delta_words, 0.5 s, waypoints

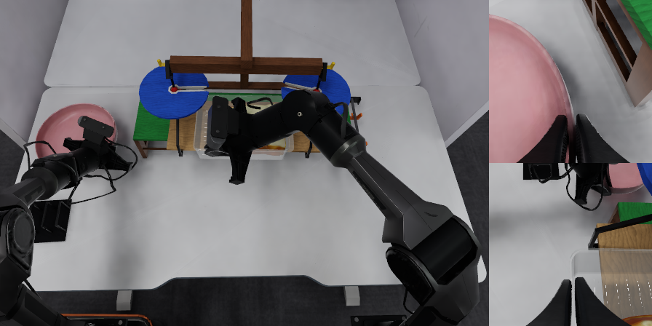R -53 581 321, -70 71 7, 1 -9 100, 2. L -329 772 430, 7 75 65, 93 19 -32, 6. Camera 849, 2 89 45, 100 -2 0

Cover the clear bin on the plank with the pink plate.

R down 18 away 38 tipaway 0 close 2 L left 1 ccw 1 close 6
